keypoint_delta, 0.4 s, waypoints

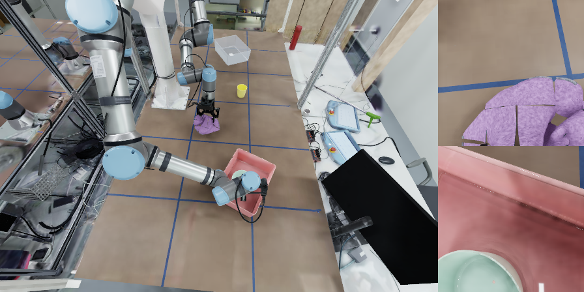R 152 971 383, 3 96 26, -9 27 -96, 30. L -49 907 819, -5 97 -23, -98 -1 18, 72. Camera 1016, 2 82 57, 100 -3 0

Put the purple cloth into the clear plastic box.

R499423502500499504499502495 L512438569539500492460500507
